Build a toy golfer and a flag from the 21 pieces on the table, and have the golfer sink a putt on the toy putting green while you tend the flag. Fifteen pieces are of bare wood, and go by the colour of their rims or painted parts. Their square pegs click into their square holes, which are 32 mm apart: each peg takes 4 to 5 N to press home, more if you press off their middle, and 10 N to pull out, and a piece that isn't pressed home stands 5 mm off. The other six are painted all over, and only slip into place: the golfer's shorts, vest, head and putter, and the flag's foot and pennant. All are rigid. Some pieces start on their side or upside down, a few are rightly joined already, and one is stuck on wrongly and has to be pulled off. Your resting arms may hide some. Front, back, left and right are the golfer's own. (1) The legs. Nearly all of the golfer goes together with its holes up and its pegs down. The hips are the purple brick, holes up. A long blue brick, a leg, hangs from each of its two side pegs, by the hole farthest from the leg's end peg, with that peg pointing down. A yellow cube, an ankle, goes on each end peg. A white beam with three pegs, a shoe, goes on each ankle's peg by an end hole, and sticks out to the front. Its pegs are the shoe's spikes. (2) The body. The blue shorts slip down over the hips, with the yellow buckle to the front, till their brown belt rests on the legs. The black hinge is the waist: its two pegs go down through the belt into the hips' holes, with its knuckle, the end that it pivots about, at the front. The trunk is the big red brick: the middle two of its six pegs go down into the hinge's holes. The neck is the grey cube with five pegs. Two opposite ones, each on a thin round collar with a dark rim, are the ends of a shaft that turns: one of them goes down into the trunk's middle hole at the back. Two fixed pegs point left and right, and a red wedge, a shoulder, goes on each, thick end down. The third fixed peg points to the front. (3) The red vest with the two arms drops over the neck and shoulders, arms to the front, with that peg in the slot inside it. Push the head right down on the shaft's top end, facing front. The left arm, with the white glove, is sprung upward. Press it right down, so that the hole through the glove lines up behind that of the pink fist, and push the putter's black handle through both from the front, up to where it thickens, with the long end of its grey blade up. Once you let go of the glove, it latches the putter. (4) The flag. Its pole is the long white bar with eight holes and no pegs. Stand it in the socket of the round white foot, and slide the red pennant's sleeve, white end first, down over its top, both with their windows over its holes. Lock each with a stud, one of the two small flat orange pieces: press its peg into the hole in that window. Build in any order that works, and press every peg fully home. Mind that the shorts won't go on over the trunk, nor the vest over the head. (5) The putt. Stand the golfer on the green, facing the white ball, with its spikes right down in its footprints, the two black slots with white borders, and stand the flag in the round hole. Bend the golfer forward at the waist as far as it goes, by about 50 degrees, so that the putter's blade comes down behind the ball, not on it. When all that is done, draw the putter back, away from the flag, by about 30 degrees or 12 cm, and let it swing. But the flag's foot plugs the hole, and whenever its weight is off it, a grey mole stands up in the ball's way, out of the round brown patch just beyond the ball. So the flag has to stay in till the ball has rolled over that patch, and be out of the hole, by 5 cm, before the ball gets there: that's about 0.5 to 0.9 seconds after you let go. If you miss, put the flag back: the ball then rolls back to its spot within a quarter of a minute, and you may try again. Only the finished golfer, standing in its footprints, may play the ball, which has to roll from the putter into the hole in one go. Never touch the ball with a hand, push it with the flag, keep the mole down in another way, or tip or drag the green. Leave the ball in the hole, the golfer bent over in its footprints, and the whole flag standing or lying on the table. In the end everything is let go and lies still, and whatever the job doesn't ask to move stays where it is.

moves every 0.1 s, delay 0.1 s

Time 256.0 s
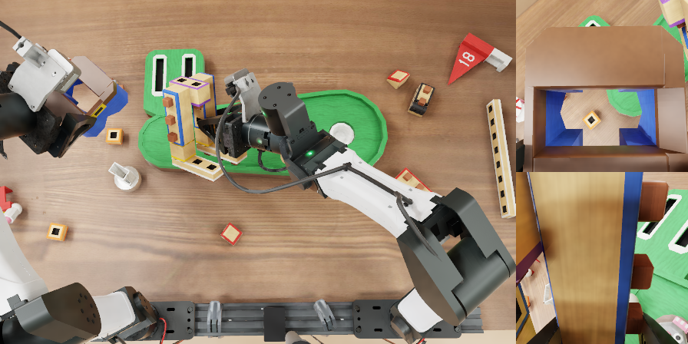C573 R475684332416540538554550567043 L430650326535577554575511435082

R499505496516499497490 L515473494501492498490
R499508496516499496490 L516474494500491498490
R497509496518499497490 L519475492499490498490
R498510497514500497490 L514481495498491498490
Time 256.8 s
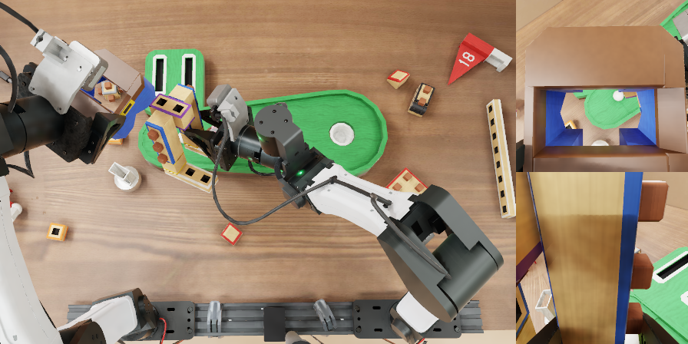C573 R468681329411521540544519588043 L447637318533576556582507443082

R498512496514500496490 L512499493492487498490
R499511496513500496490 L507505497492487499490
R499507496514500498490 L506509498492488500490
R498506495514499498490 L509511496491490500490
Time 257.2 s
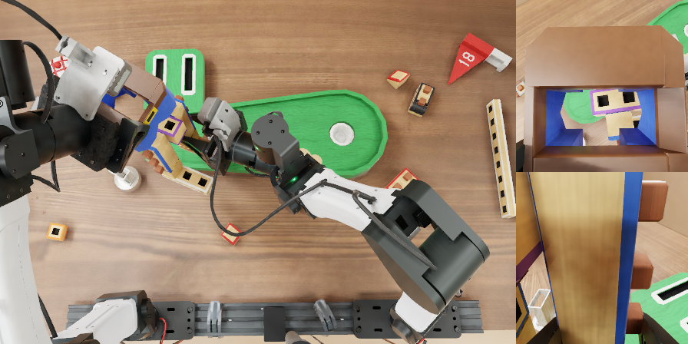C573 R466681328409514539540501592043 L454637314531579553586500449082

R501509496508501497490 L503511499492491501490
R503510498503502497490 L501512501493492501490
R505507499501503499490 L501513501495493501490
R505506500500503499490 L503512501495494501490
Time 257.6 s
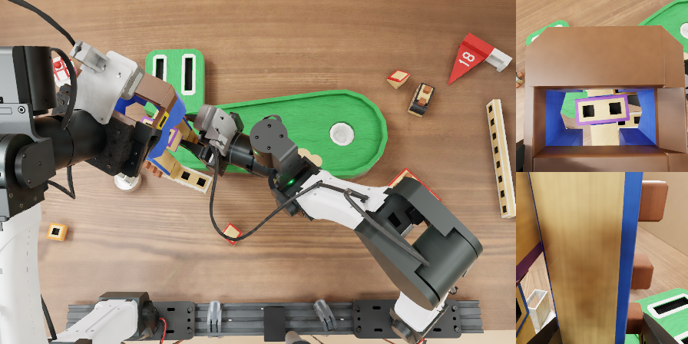C573 R465681327408512538538492592043 L457640312530581550588496453082

R505507500499503499490 L501508503497495501490
R505507500499503499490 L499509504498495502490
R505507500498503500490 L498511505498496502490
R505506500498504500490 L498512504498496502490
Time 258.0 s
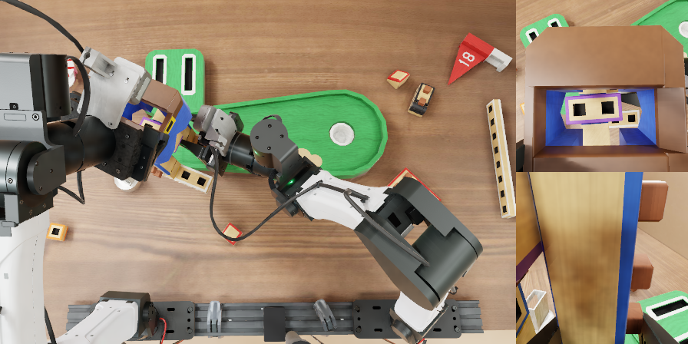C573 R465681327408512538538491592043 L459642311529582550589495455082

R506506500498504500490 L498512504498497502490
R506506500498504500490 L498509504498497502490
R506506500498504500490 L497506505498497502490
R505506500498504500490 L497504506499498502490
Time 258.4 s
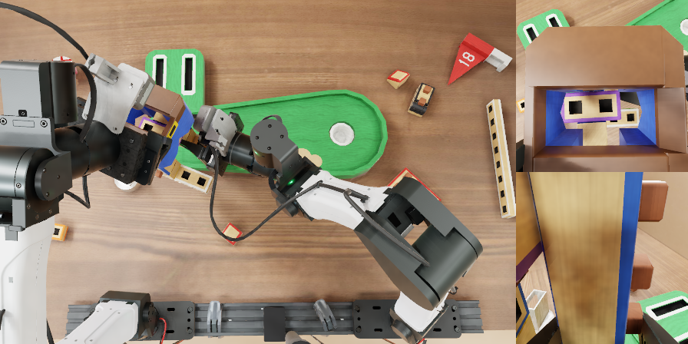C573 R465681327408512538538491592043 L459643311529582550590495456082

R505506500498503500490 L497504506499498502490
R504505501498503500490 L497504506499498503490
R504503501498503500490 L497504506498498503490
R504503501498503500490 L497504506498498502490
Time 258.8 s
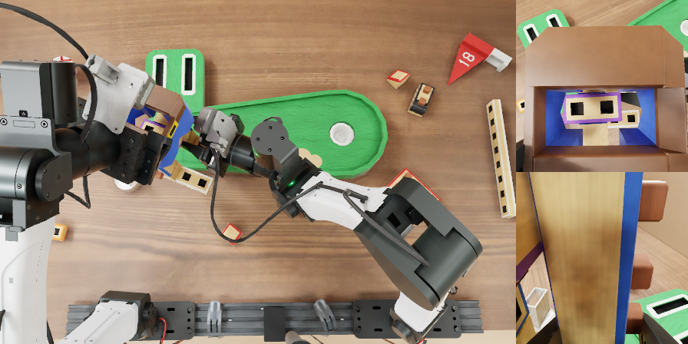C573 R465681327408512538538491592043 L459643311529582550590495456082

R504503501498503500490 L497504506499498502490
R504503501498503500490 L497504506499498502490
R504503501498503500490 L497504506498498502490
R503502501498503500490 L497504506498498502490
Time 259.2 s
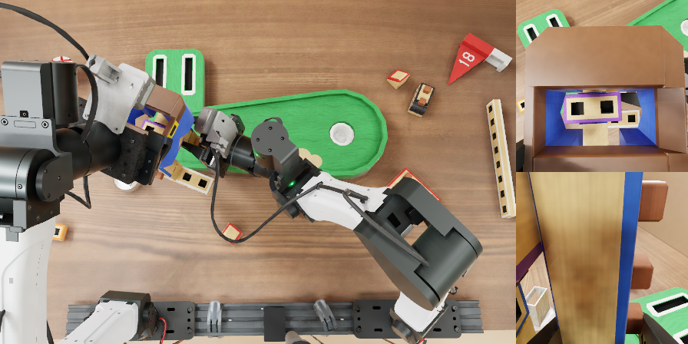C573 R465682327409513539538492592043 L459643311529582550590495457082

R502499501 L497504506499498502490
R501498501 L497504506499498502490
R501497500 L497504506498498502490
R501497500 L497504506498498502490
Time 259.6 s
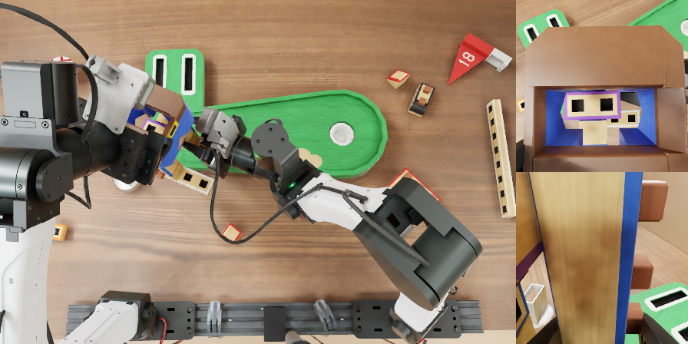C573 R466683327410513541540492591043 L459643311529582550590495457082

R501497500 L497504506498498502490
R501497500 L497504506498498502490
R501497500 L497504506498498502490
R501497500 L497504506498498502490
R501497500 L497504506
R501497500 L498502505
R500497500 L499500503
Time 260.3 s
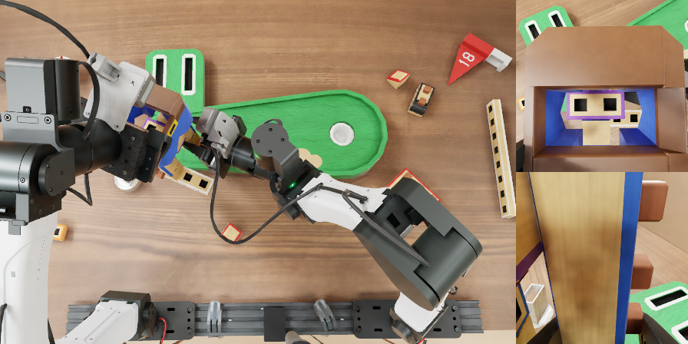C573 R466683327410513541540493591043 L458645312527583549591495458082

R500497500 L499498502
R500497500 L499498502
R500497499 L499498502
R500497500 L499501503
R500497499 L499504504
R500496499 L499506504500501501490
R500497500 L498509503
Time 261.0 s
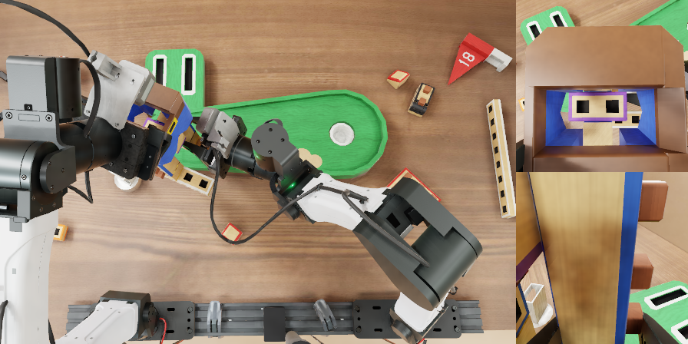C573 R466683327410514541540493591043 L458645312527583549591495458082

R500496499 L498510504499501501490
R500496499 L499509504
R500496499 L499506502
R500496499 L499504501
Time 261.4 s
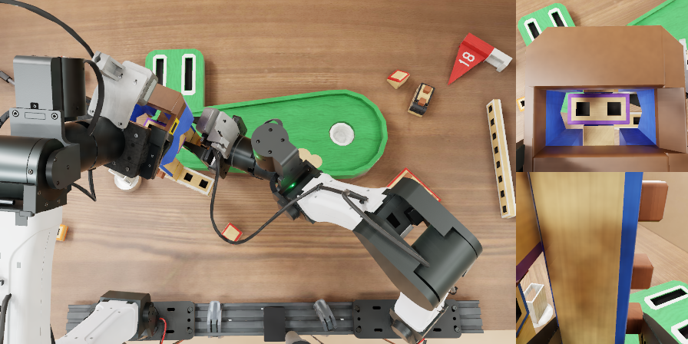C573 R466683327410514541540493591043 L458647313527584548591495458082

R500496499 L499503501
R500496500 L499503501
R500496500 L499502501
R500496500
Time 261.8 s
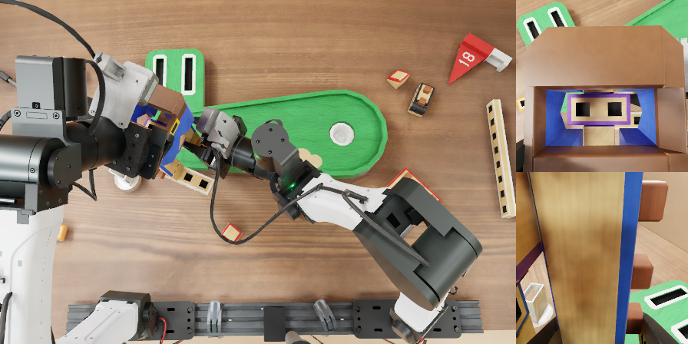C573 R466683327410514541540493591043 L458648313527584548591495458082

R500496500
R500496500
R500496500
R500497500
hold
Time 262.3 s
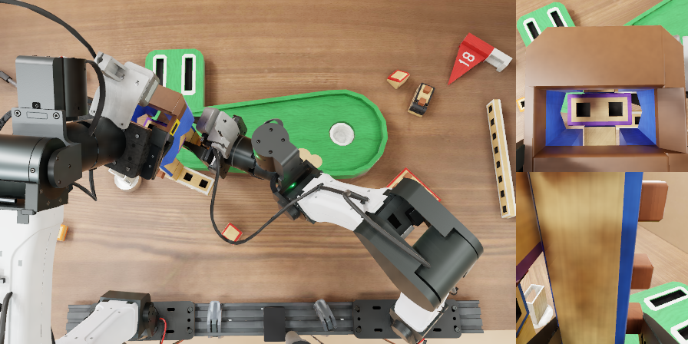C573 R466682327410513541540493591043 L458648313527584548590496457082

hold
hold
hold
L501503501499499500490
L502506501498499499490
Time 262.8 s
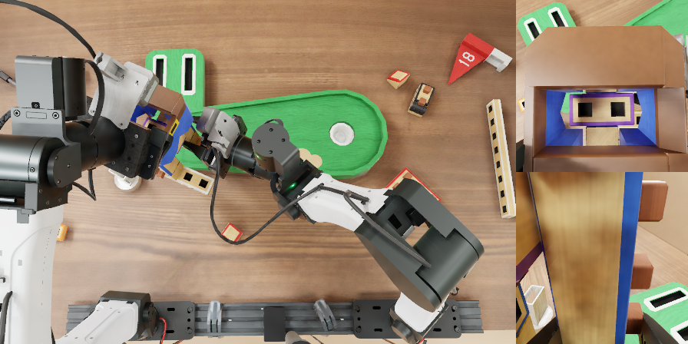C573 R466682327410513541540493591043 L458648313526584548590496457082

L502506501
L502507500
L502507501
L502506499
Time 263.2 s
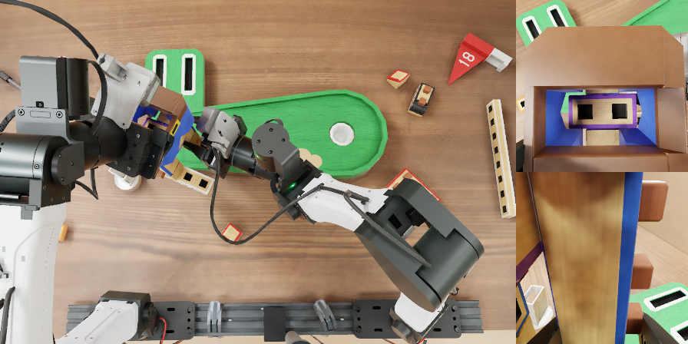C573 R466683327410514541541493591043 L458651314526584547590496457082

L502502498
R499498500 L502501498
R499498499
hold
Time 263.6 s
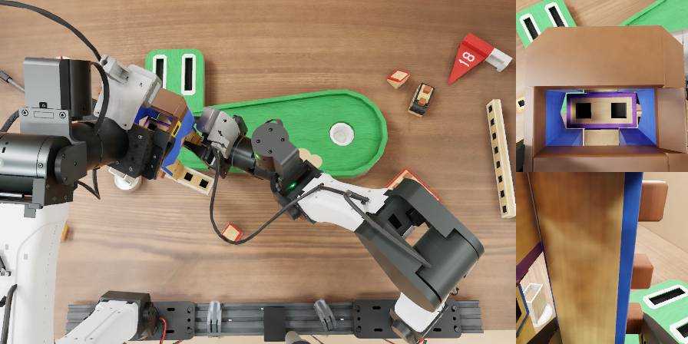C573 R466683327410514542541493591043 L458652314526585546590495457082

R499498500 L502499499
R499498500 L501499499
R499498500
R499498500
R499498500
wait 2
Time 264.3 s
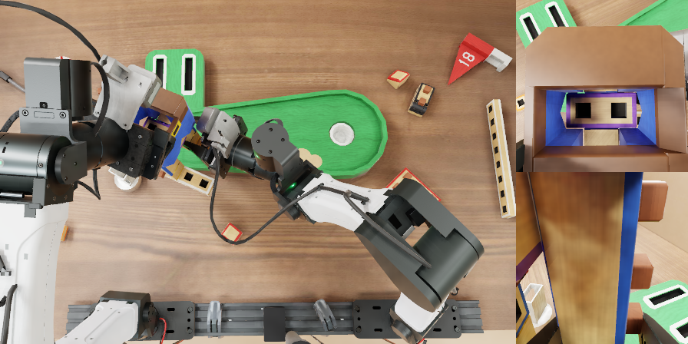C573 R466683327410514542541493591043 L458652314526585546590495458082

hold
hold
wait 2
L500503500
L500506500
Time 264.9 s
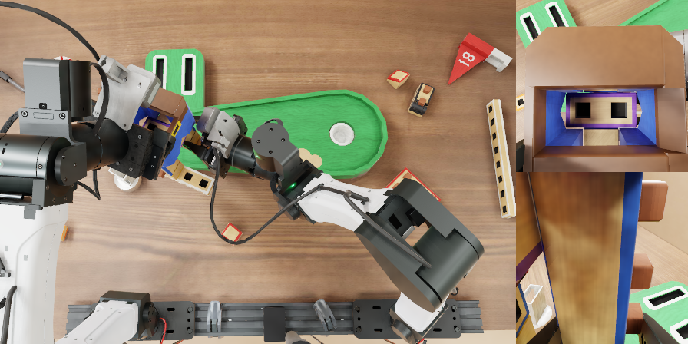C573 R466683327410513542541493591043 L458651314527584547591495458082

L500507500
L500509501
L500511501
L501512501
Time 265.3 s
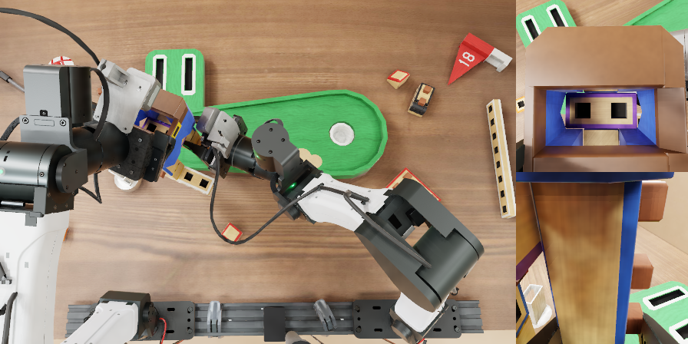C573 R466683327410513542541493591043 L458652313527583549591496458082

L500500500500500500490
L500500500
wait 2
L500503501
L500506501
L501508501
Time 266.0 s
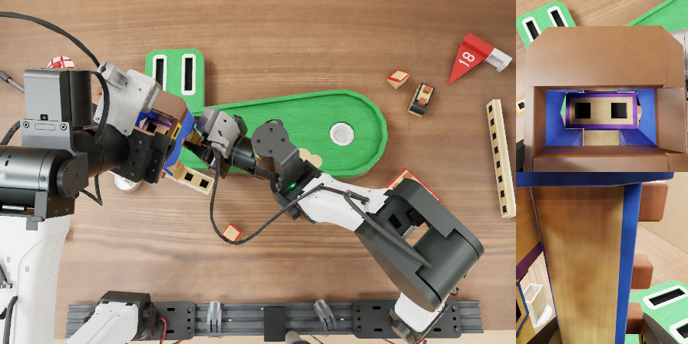C573 R466683327410514542541493591043 L458652313527582550591496458082

L501511501
L501513501
L501515501497500499490
L501517501496500499490
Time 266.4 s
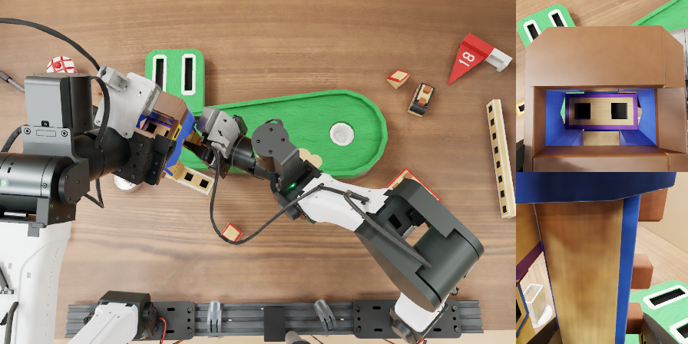C573 R466683327410514542541493591043 L458653313527581552591497458082

L501519502495500499490
L502520502495501499490
L500500500500500500490
R499498498 L500500500
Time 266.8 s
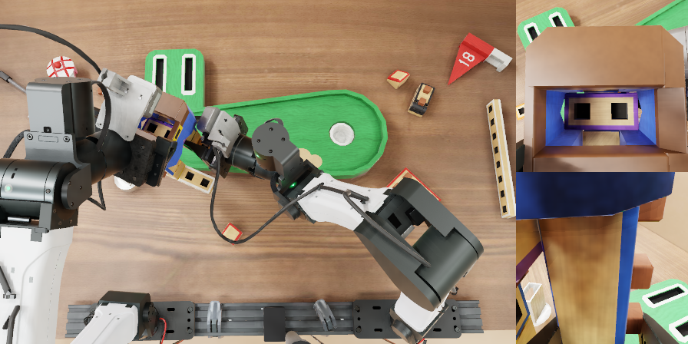C573 R466683328410514542541493591043 L459654314527580553591497458082

R499497498
R499498498
R499498499
R499498498
R499498499 L499492501
R499498499 L498484500497500499490
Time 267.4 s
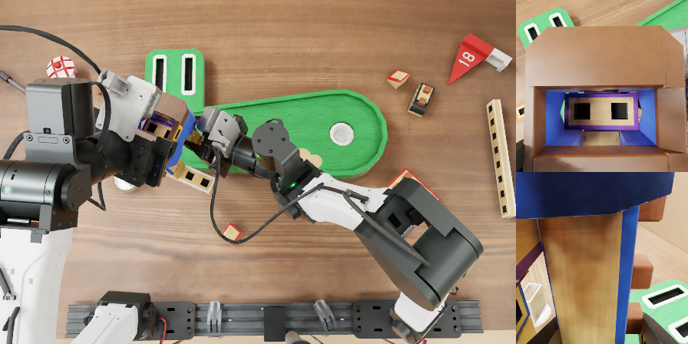C573 R466683327410513541541493591043 L458654313527580553591497458082

L498477501497501498490
R502501501 L498472503498501498490
R504503503 L498469504500502498490
R504504503 L498469504500503498490
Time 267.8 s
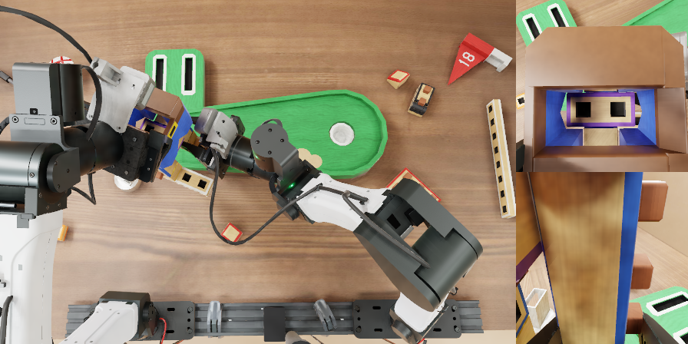C573 R465682327409512540539493592043 L457647312528584547591493460082

R503504502 L499481505501503499490
R503504502 L501493505503503499490
R504504503 L502502503502503500490
R504504503 L501505502502502500490
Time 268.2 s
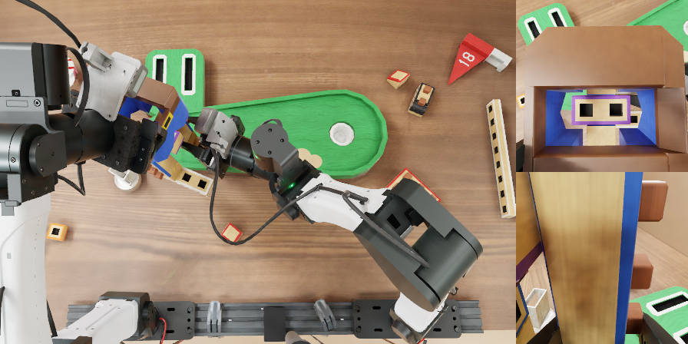C573 R465682327409512540539493592043 L457643314529584547591492459082

R504504502 L501508500
R503504503 L501506499
R504504503 L501501498502502500490
R503504502 L501499499503502500490
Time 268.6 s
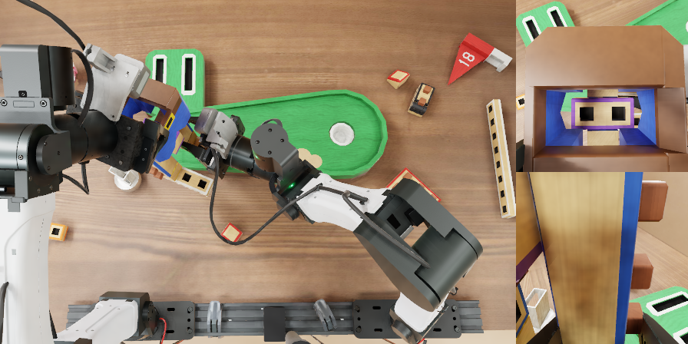C573 R465682327409512540539493592043 L457646314529584546591491459082

R504504503 L501498499502502500490
R504504503 L501499499
R504504503 L501498499
R503504502 L501499499
R503504502 L501498499
R503503502 L501498499
R504504502 L501498499
R503504502 L501498499
R503504502 L501498499
R504503503 L501499499
R504503502
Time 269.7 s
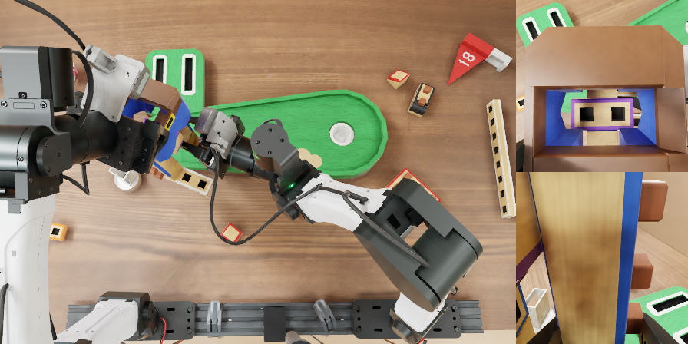C573 R465682327409512540539493592043 L457646314529584547591491458082

R503503502
R503504502
R503504503
R503504502
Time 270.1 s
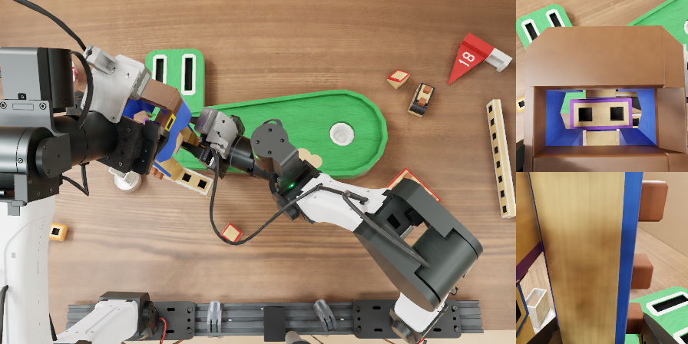C573 R465682327409512540539493592043 L458646314530583547590492458082

R503503502
R503503502
R504504502
R503504502
R503504502
R503503502
R503504502
R503504503
R504504503 L499501499
R503503502 L499503497501499500490
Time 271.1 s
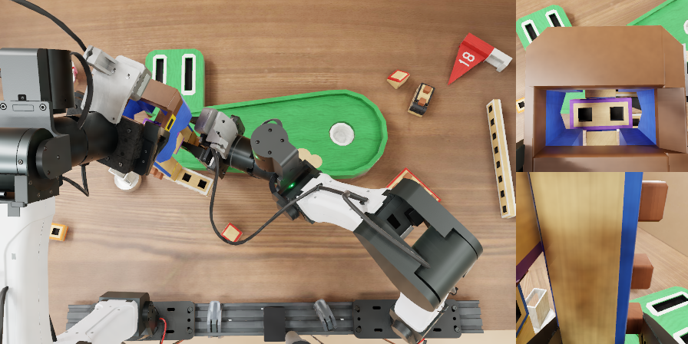C573 R465682327409512540539493592043 L457646314530583547590492458082

R503504502 L499505496
R503504503 L498505495500498499490
R503504502 L498503497
R503504502 L499502500
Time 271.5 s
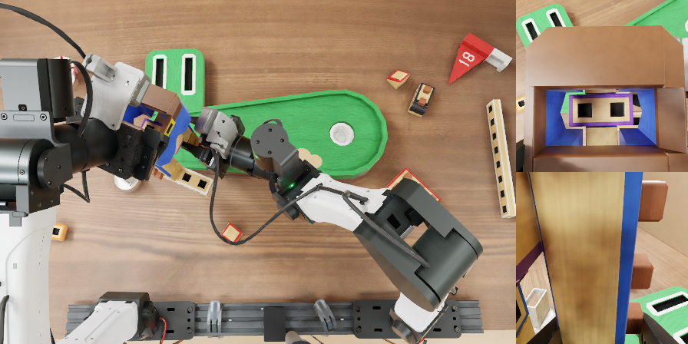C573 R465682327409512540539493592043 L457647312529583548591492458082

R503504502
R503504502
R503504502
R503503502
R503503502
R503503502
R503503502
R503503501
R503503501
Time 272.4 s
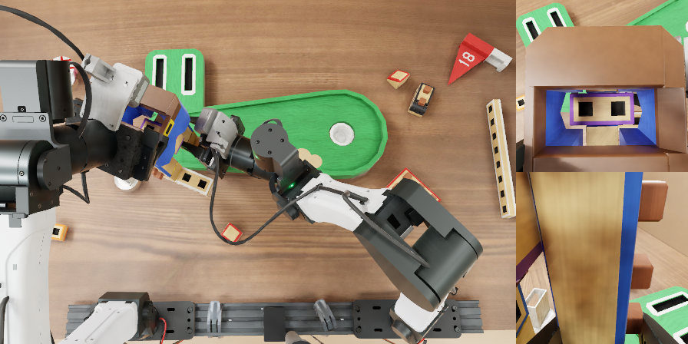C573 R465681327409512540539493592043 L457647312529582548591492459082

R503503501
R503503501
R503503501
R502503501
R502502501
